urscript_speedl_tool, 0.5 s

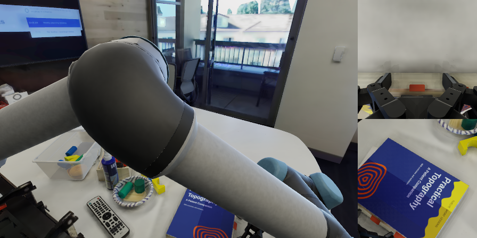R 185 571 382, -53 82 22, -37 0 -93, 85. Camera 593, 0 44 90, 100 0 0

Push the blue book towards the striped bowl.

speedl(in_tool([-0.014, -0.002, 0.011, 0.00, 0.00, 0.01]), a=5)
rq_move(0)
